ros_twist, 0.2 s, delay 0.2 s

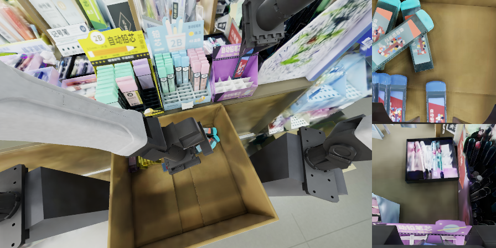R 297 -253 275, 62 4 -78, 6 -100 0, 27. L 77 -9 29, 4 -33 -94, -99 -17 1, 50. Camera -42 -28 519, 48 -7 -88, -14 -99 0

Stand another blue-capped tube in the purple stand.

right_twist: {linear: {x: -0.002, y: -0.001, z: -0.002}, angular: {x: 0.00, y: 0.00, z: 0.00}}
right_gripper: {position: 0.017}
left_twist: {linear: {x: -0.001, y: 0.002, z: -0.006}, angular: {x: 0.01, y: 0.01, z: 0.01}}
left_gripper: {position: 0.050}
